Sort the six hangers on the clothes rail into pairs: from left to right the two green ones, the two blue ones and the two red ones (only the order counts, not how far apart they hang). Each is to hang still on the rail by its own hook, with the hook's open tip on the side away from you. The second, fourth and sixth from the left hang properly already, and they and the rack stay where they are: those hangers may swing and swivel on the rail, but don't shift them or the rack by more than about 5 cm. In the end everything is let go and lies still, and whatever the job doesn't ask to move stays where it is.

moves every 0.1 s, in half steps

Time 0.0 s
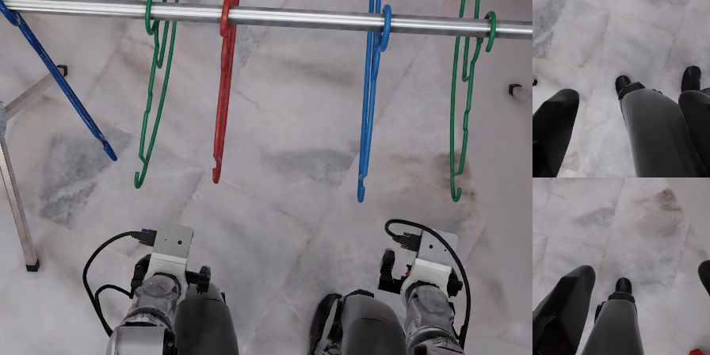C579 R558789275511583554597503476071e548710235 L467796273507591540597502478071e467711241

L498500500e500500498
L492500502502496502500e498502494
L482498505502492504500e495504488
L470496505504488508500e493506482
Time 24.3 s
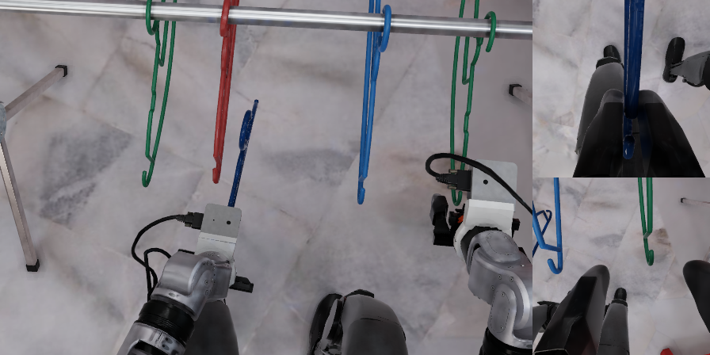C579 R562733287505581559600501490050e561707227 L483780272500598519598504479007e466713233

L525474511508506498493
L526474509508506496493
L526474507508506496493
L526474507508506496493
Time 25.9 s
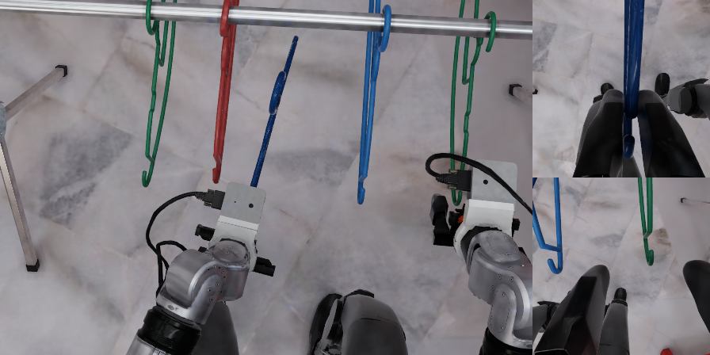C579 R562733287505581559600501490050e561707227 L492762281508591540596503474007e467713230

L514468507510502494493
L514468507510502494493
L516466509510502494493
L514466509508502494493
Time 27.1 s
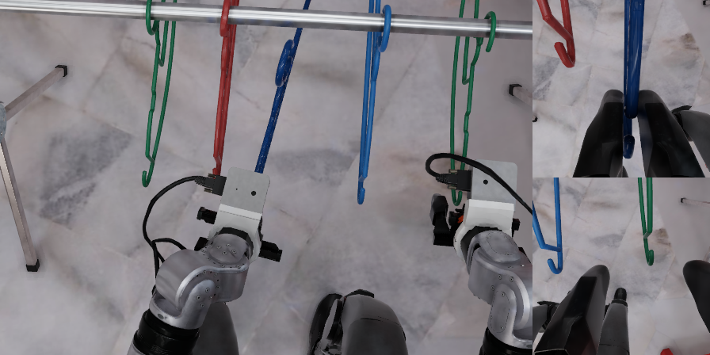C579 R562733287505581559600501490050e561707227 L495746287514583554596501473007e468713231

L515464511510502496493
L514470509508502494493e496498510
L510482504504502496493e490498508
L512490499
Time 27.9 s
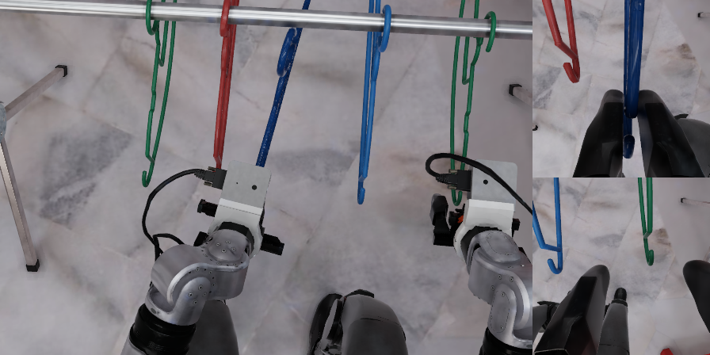C579 R562733287505581559600501490050e562707227 L496742289516580558596501473007e468713233

L508500498
L508498498
L510500496
L510500496
L508498498
L508498498
L508500498
L508500498
R502506510500500498500 L510498508
R505514520 L513496515500504498493
R507518526 L513494521
R509520528 L513496521500506498493
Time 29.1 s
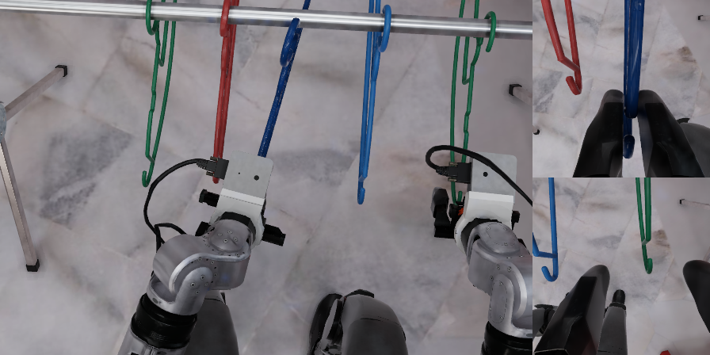C579 R563735290505581558600500490050e563706228 L497741293516580558596502472007e468713236

R505516522e522486507 L513500515
R507516522e522486507 L513504513
R503516524500498502500 L515506515e491492522
R501520528 L513506519e491492524
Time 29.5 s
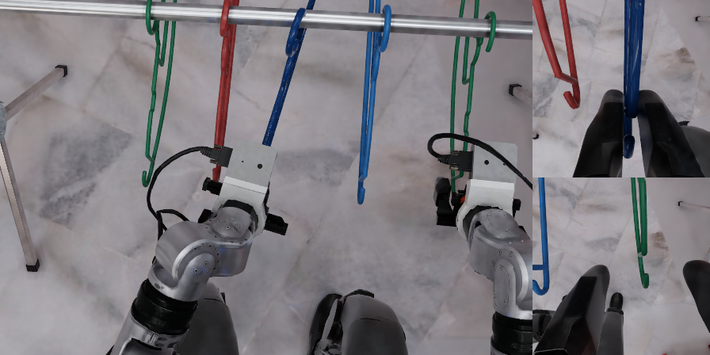C579 R564738294505581558600500491050e566704230 L497741296517580558595501470007e467712239

R505520530 L515508519
R509516522 L515506513
R509518520 L513510511
R507520520 L511512514
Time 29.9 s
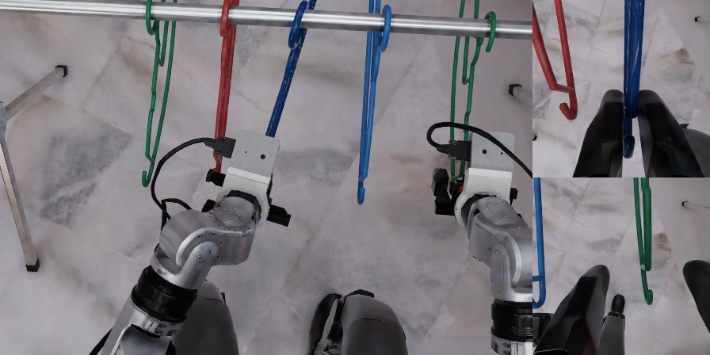C579 R565742298504581558600501491050e567703232 L499743298518580557595500470007e466711242

R507524522 L511514516
R507524522 L509514518
R507520520 L507512514
R505512514502500498460 L507518512
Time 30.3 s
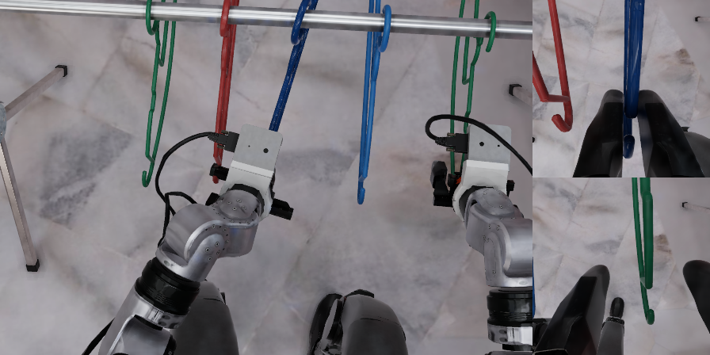C579 R565746301505581558600501491044e566703234 L500746301518580557595500470007e466710244

R502504508502500498460 L506524510
R500498504502500498464 L506530508
R500496504502500500483 L506522508
R510488504502492500500 L504510506502500500525
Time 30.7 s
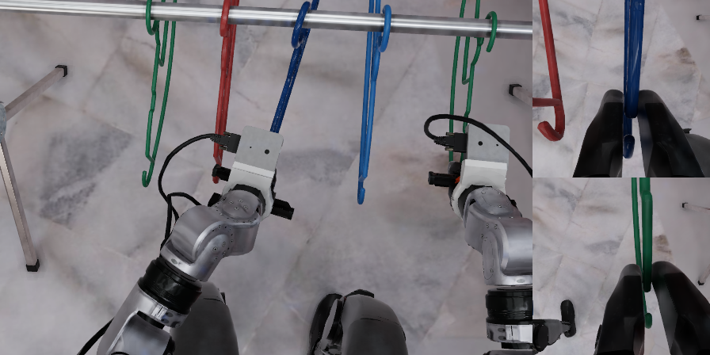C579 R565746301504581558600501492005e567702235 L500750301518580557595500470010e466710244

R518482503502486500500 L504500504502500500525
R526478503500482498500 L504498504502502500519
R513478511502488500496 L502488496502502500521
R507478518502494500496 L499478488502502500519
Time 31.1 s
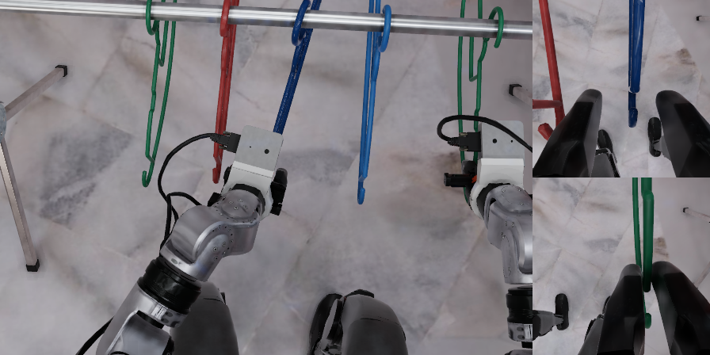C579 R569743302500581558600500500005e571699235 L500750301518580557595500470043e466710244

R503480520 L499470482500500500511
R505482518 L499470480
R507482518 L497472478
R507484522 L497472476500504498500
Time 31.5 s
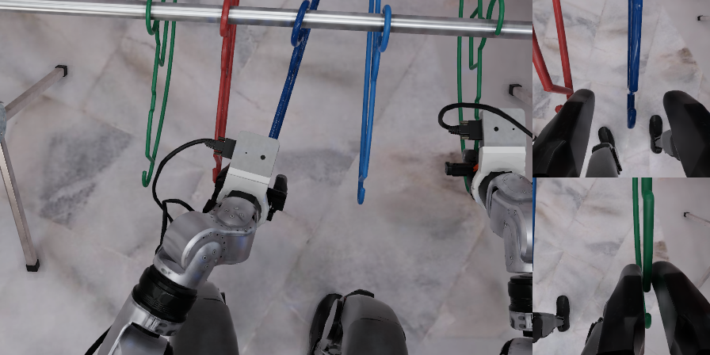C579 R569741305500581559600500500005e571698238 L498745298517580557595501470049e465711241

R507488524 L497472476
R507492524 L499470476
R507494526 L495472476500504500500
R509492528500502498496 L497472476
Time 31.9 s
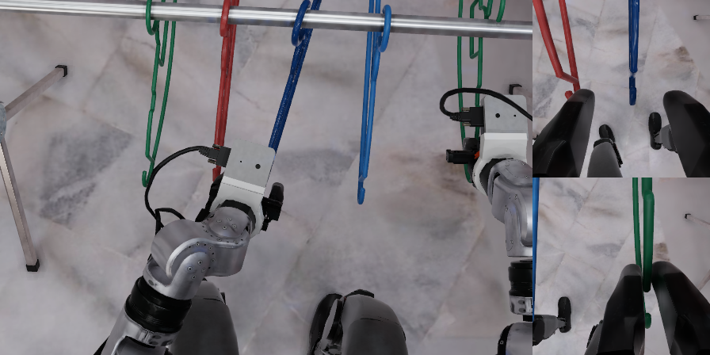C579 R569740308499582558600501500005e570696242 L497740295518580558595501468049e465711239

R507494526 L495478478500506498500
R505508518498500500496 L495490484500510498500e468494499
R505520514 L496502490502516498500e448488504
R505526514498500500496 L498510492500518496500
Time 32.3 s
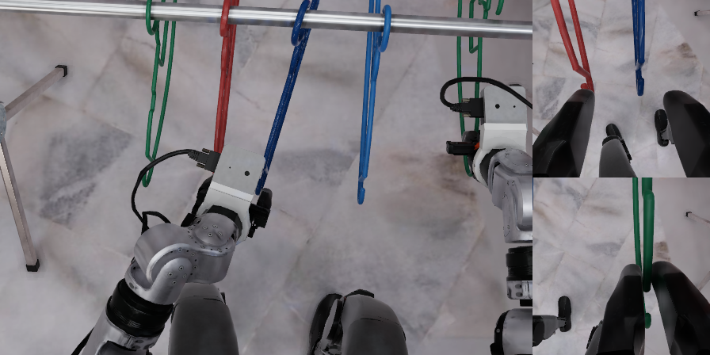C579 R569742311499583556600501500005e569695245 L494739293521579558593503463049e459710239

R505526516 L506510492500520492500
R505524516498500498496 L502508494500518494500
R504524506498500498496 L498506496502516496500
R504524496496500498496 L496504498502514498500
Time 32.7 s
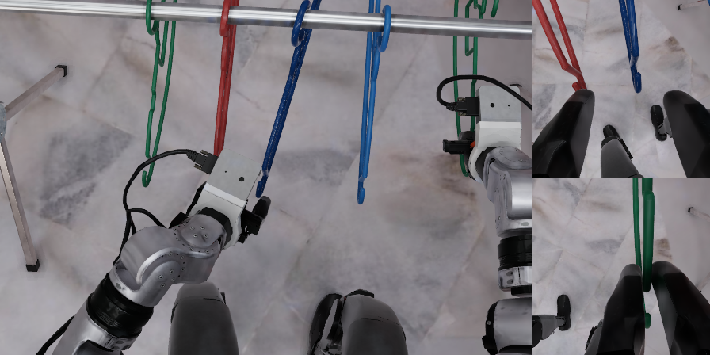C579 R569748311499584554600501500005e567695248 L493740292529579554588500453049e453707239

R502524490 L494504498504514498500
R501524488498500498496 L494504498502514498500
R501524488498500498496 L494502500504512498500
R502524490496500498496 L494504500502512498500
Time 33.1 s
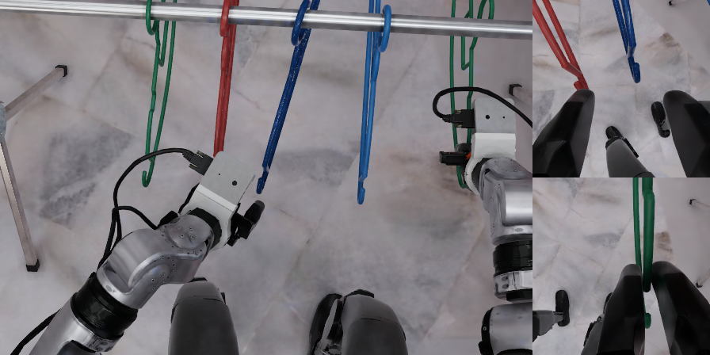C579 R569752308499586552600501500005e567697246 L492741291534578552584499446049e448705239

R502520490 L494502502504510498500
R501512484 L492504500502510498500
R501500478500500500496 L492502500502510498500
R497492476500500500496 L488502501502510500500
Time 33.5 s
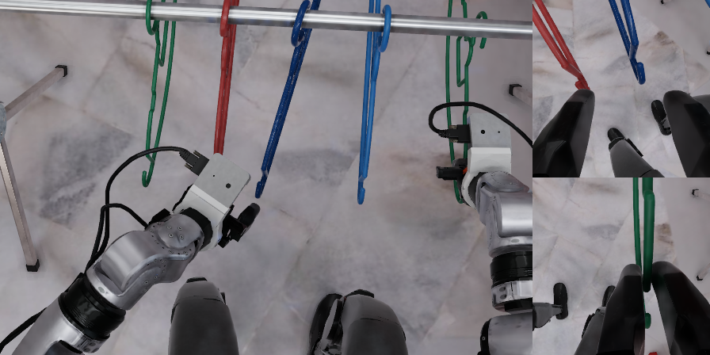C579 R569756304499587549600501501005e567698243 L491742291539577550580499440049e444702239

R499486478 L488502501502510500500
R499488478500500500496 L488502501502510500500
R499488478 L488502503502510500500
R501488476500500500496 L488502503502512500500
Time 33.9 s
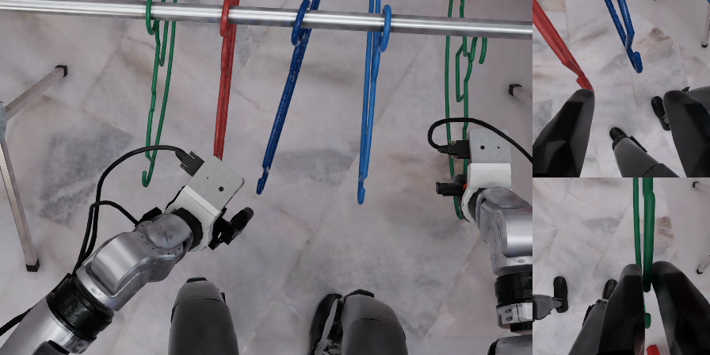C579 R568756298499588547600501501005e569700238 L489742290543577547575499434049e441700239

R499488484 L490500504502508500500
R501486486 L490498504504508500500
R501486482 L488498503504510500500
R503486476 L482498503504512500500
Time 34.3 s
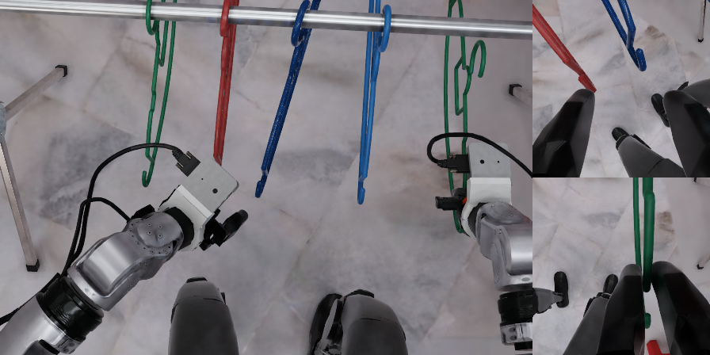C579 R568755293499588547600501501005e570701233 L487742290546577544570499429049e439697239

R501484476 L484500501502514500500
R501484478 L484498501502514500500
R501484478 L484500501502512500500
R504486490 L478496501504520500500
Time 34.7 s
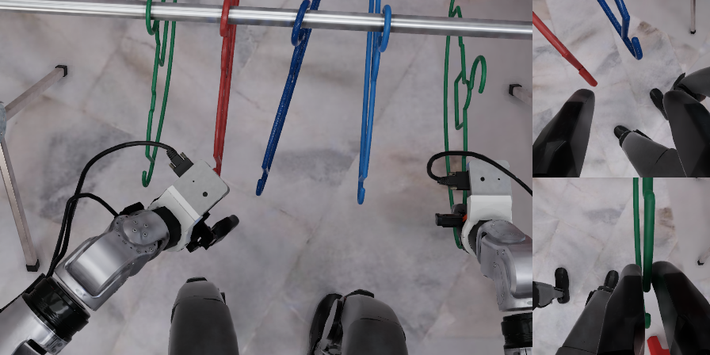C579 R567754288498588547600501501005e571701228 L485742288551577539563498423049e436694239

R504488500 L472494497504528500500
R506492506 L470496497504526502500
R506494504 L474492497504526502500
R506494504 L474490495504528502500
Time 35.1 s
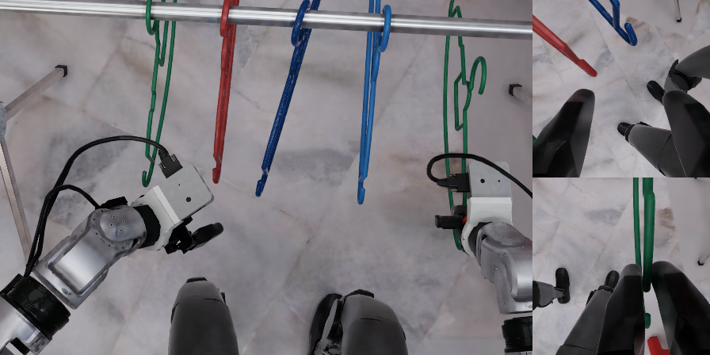C579 R567753288498588547600501501005e571701228 L481742287557577531550498413049e433690238

R506494504 L470490497504528502500
R506494504 L470488495504528502500
R508496504 L470488495504530502500
R506496504 L468488495504528504500
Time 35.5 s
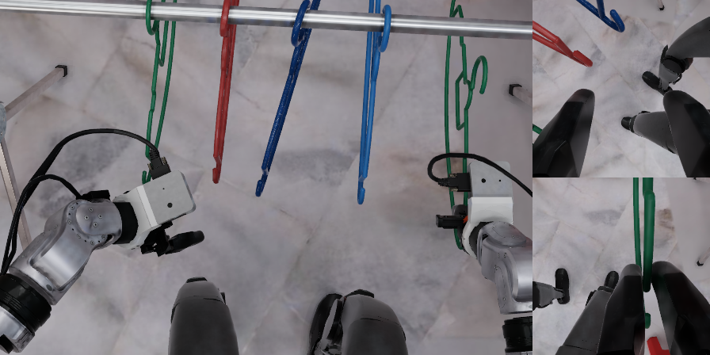C579 R568753288499588548600501501005e571701228 L477740285561576520533499406049e431685238

R504496502 L470488495504526502500
R504496502 L470488495502524504500
R504496502 L472486497502524504500
R504498502 L474488499502520504500
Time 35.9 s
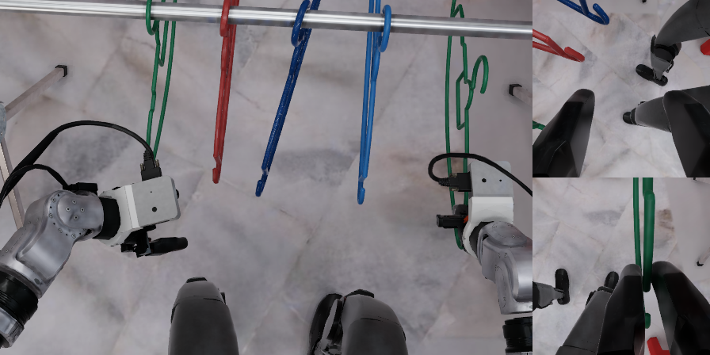C579 R568753288499588548600501501005e571701228 L473738283563577510518499402049e430683239

R504498502 L474490497502516504500
R504498502 L476490497502514504500
R504498502 L478490501504514504500
R504498502 L478490501504514502500
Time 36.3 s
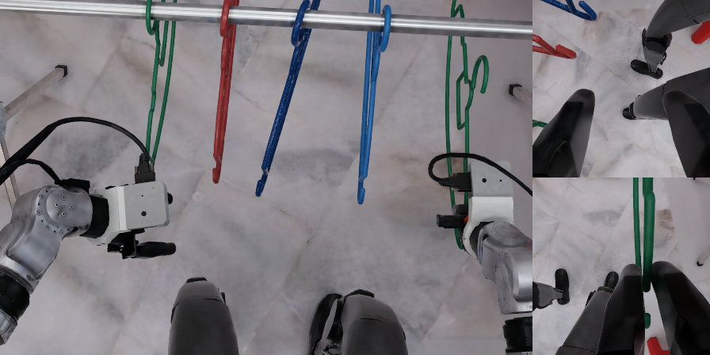C579 R568753288499588548600501501005e571701227 L471737281563577504507499400049e430682239

R504498502 L478492503502512504500
L478492503502510504500
L482494505502506504500
L484494503502506502500
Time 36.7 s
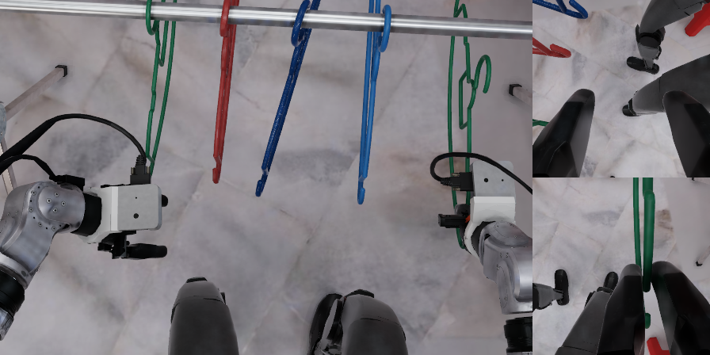C579 R568753288499588548600501501005e571701227 L469736280563578499500499400049e430681240

L484494503502506502500
L482492505504506504500
L482492505504506504500
L482492505502506504500
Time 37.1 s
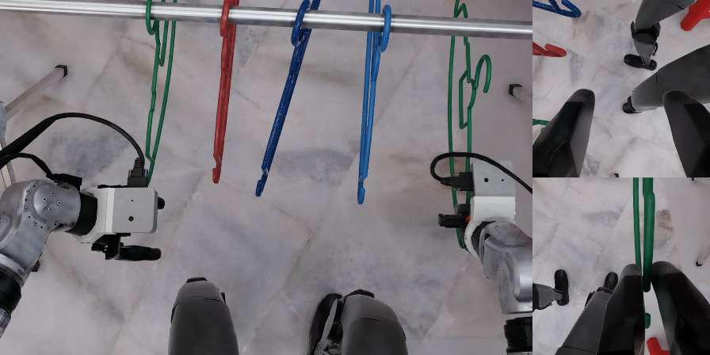C579 R568753288499588548600501501005e571701227 L467735279562578496495499400049e430681240

L482494505502506504500
L482494503502506504500
L482494503502506504500
L482492503502506502500
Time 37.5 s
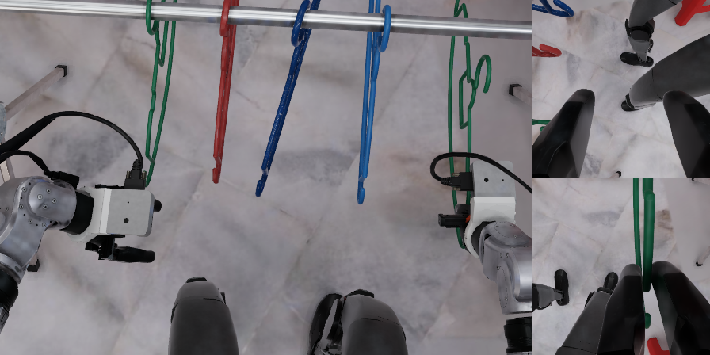C579 R568753288499588548600501501005e571701227 L466735278562578492489499401049e430680240

L482492505502506502500
L484494505
L488496509
L490498508
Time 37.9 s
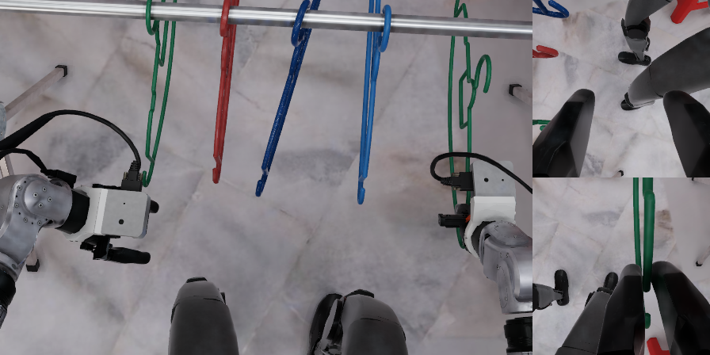C579 R568753288499588548600501501005e571701227 L465734278561578490486499401049e430680240

L490498508
L492498508
L492498508
L492496508
L492496508
L492498508
L492496508
L492498508
L492498508
L492496508
L492496508
R507514476496486500496 L492498508
R514528451494472498496 L492498508
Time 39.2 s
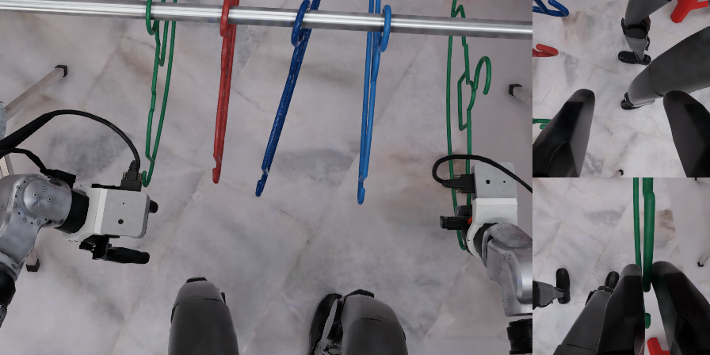C579 R569753286497588547600501504005e572700226 L465734278561578490486499401049e430680240

R519536433492460496496 L492498508
R515536431492456496496 L492496508
R515532433492456496496 L492498508
R515530431492456496496 L494496508
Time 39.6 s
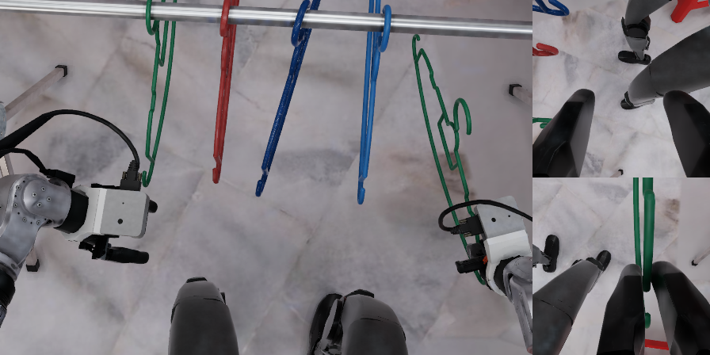C579 R573759275488590541596500528005e578694220 L465734278561579491486499401049e430680240

R517526429492456496496 L494496508
R517524429490456496496 L494496506
R515522431490456498496 L494496506
R515520429490458498496 L494498506
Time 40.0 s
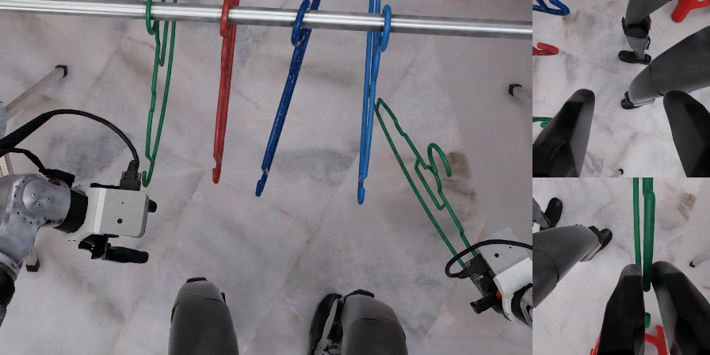C579 R576762264479592533586501551005e580690217 L465734278561579491486499401049e430680240

R515516431490458498496 L494498506
R511512435490456498496 L494498506
R506508446492456500496 L494498506
R500506448492456500496 L494498506
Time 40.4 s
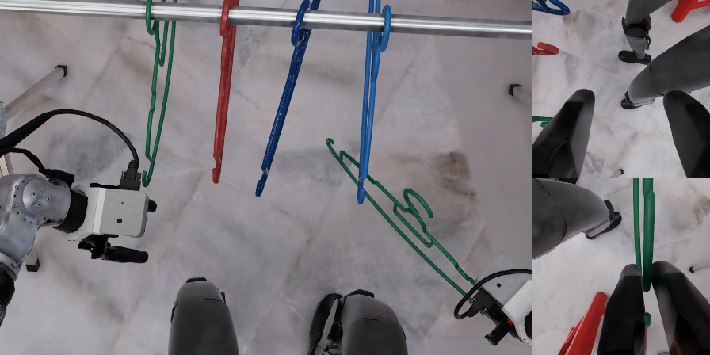C579 R577763256471593524570503571005e582688216 L464734278561579491486499401049e430680240

R488500464494458504496 L496498506
R479494477494458506496 L496498504
R470488493496458508496 L498498504
R464484502498458508496 L498498504
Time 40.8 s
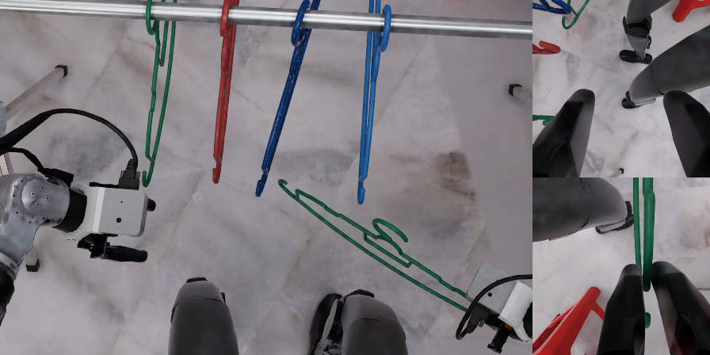C579 R572760256462591516550506587005e582687218 L464734279561579491487499401049e430680240

R458480512500460510496 L498498504
R453476516501460512496 L498498504
R449472524503460514496 L498498504
R447468528503462514496 L498498504
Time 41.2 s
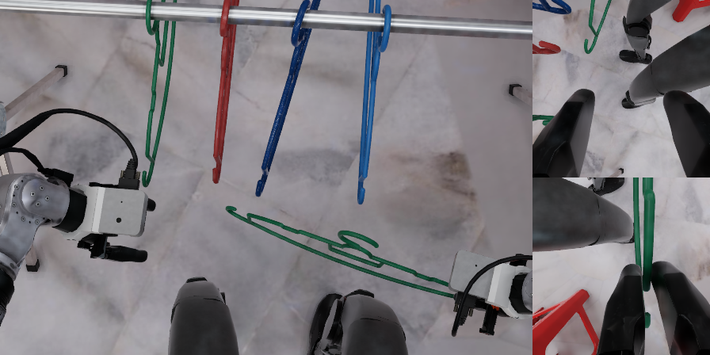C579 R564755262452587509527505596005e582687223 L464734279561579491487499401049e430680240

R465480516500474510496 L498498504
R461476520502476510496
R451468532505472514496
R438452549509466516496
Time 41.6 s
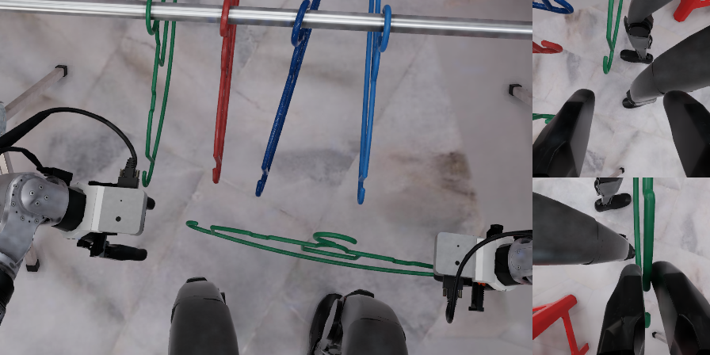C579 R556749269445583503509502600005e582688228 L464734279561579492487500401049e430680240

R434448549509464518496
R459468526504478510496
R478488505500490506496
R498502494
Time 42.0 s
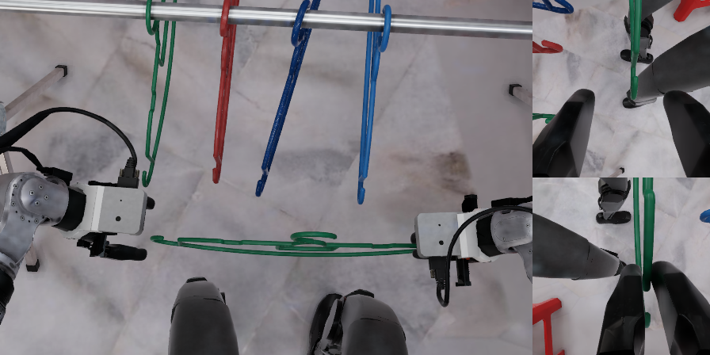C579 R549743274440580499496498600005e580688234 L464734279561579492487500401049e430680240

hold
hold
hold
hold
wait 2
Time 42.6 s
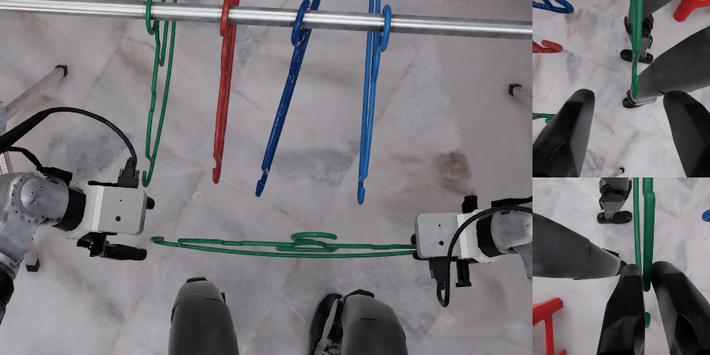C579 R549743274440580498496499600005e580689234 L464734279561579492487500401049e430680240

hold
L510504496500498502500
L520508493
L528512491500496502500
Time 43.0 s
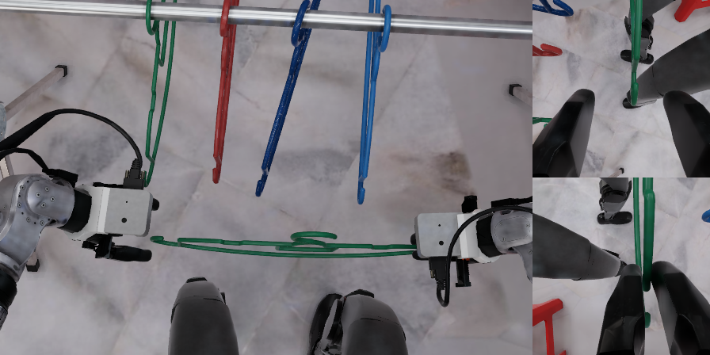C579 R549743274440580498496499600005e580689234 L466734279560579493488500401049e430680240

L526514489
L524514489496496500500
L524512489
L520512489
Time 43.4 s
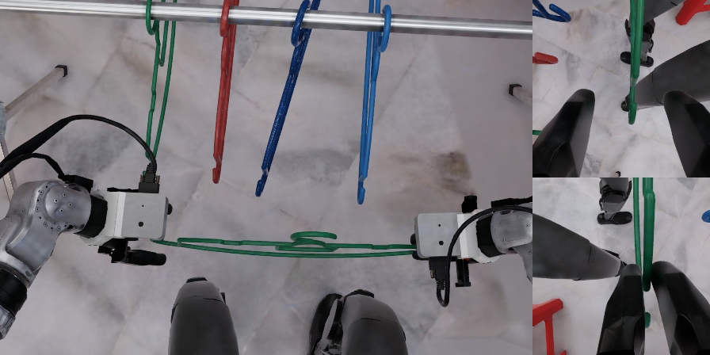C579 R549743274440580498496499600005e580689234 L470736278560579493490499400049e430681240

L518510491498498502500
L512508491
L512510493
L510512496
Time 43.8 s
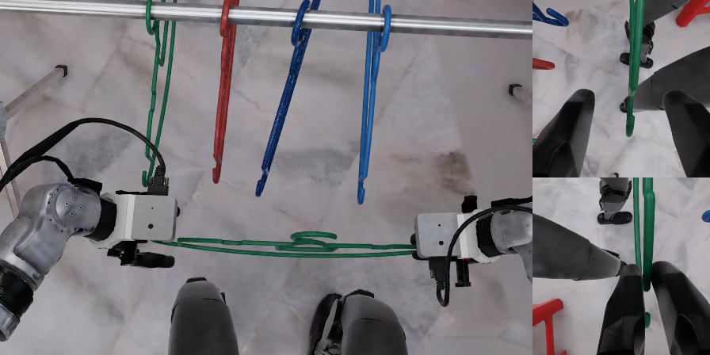C579 R549743274440580498496499600005e580689234 L472737277560580493491498400049e430682240

L510514494
L508512496
L506512496
L508512496
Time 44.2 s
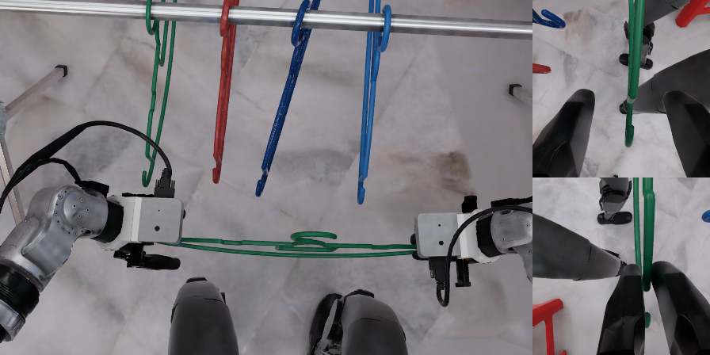C579 R549743274440580498496499600005e580689234 L474739277560579493491498400049e431683240

L506512498
L506512496
L506510498
L508510498
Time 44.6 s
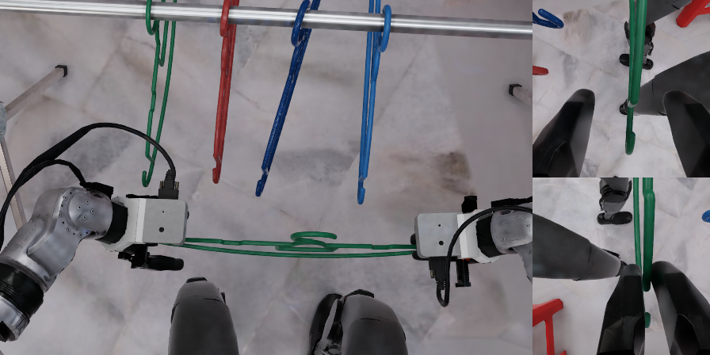C579 R549743274440580498496499600005e580689234 L475740276560580493491498400049e431684241

L508510496
L506510496
L506510498
L508510498
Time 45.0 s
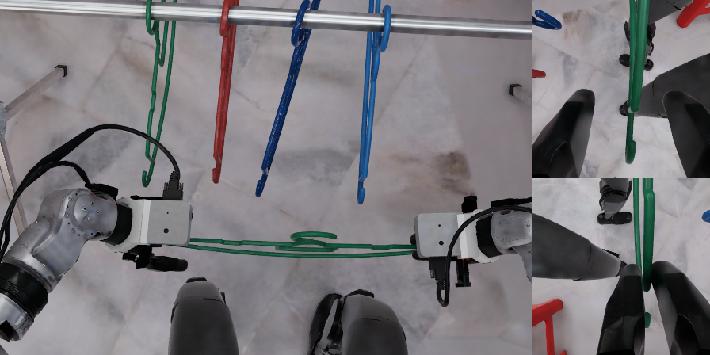C579 R549743274440580498496499600005e580689234 L476742276560580493491498400049e432685241

L506508498
L502506498500500500460
L500504498500500500460
L502502496500500500464
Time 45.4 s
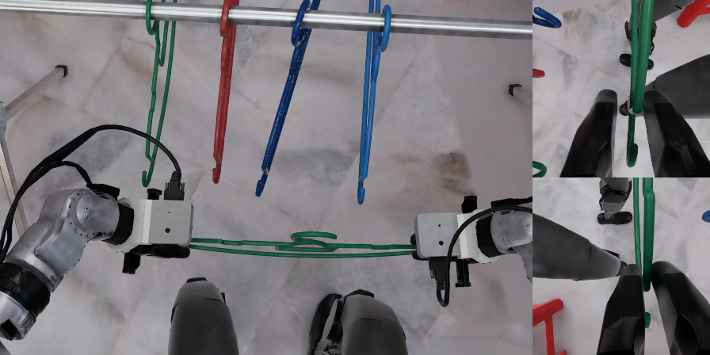C579 R549743274440580499496499600005e580689234 L476742277560580493492498400011e432686241

L504502496500502500483
L504500496500502500495
L502502496500502500495
L504502496500502500495
L504500496
L504500496
L504500496
